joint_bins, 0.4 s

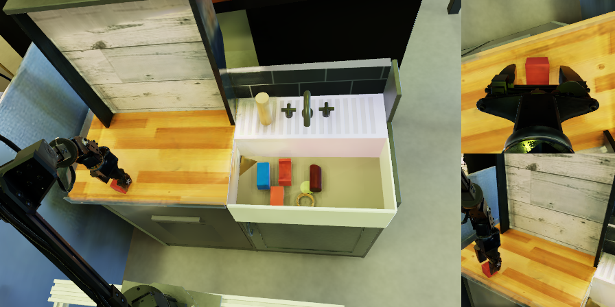R joints 36 28 21 2 38 47, 266 188 34, 1 1 -100, 23 97 1, 55. Camera 11 -251 700, 44 24 -87, 15 -97 -19

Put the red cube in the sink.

128 137 126 130 121 125 70
